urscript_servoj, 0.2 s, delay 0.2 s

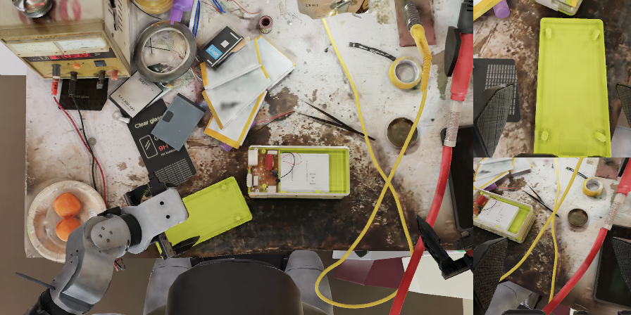R joints 26 -40 -72 -46 32 71 69, 162 -276 194, 74 33 -59, 37 -93 -5, 82. L joints 7 45 -10 -52 -3 58 -50, 166 83 58, 28 -60 -75, -90 -43 1, 81. Camera 101 3 977, 16 0 -99, 1 -100 0
servoj([0.4462, -0.6960, -1.2522, -0.7949, 0.5648, 1.2385, 1.2124]) # right
rq_move(0) # right
servoj([0.1282, 0.7794, -0.1672, -0.9162, -0.0447, 1.0107, -0.8716]) # left
rq_move(4) # left

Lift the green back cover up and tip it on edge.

servoj([0.2029, 0.7809, -0.1874, -0.9252, -0.0125, 0.9327, -0.8416]) # left
rq_move(0) # left
